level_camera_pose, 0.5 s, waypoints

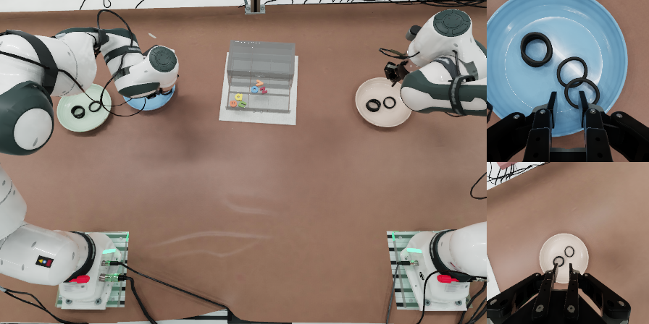R 467 884 554, 14 97 21, 85 -1 -52, 28. L -330 995 620, -29 90 32, 74 0 68, 28. Camera 1046, -3 95 32, 100 3 0
R617721388514597521585499448028 L417749405471590532574500568028

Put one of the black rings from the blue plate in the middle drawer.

R615738387524593527576500435028 L416755406471590531574500568028
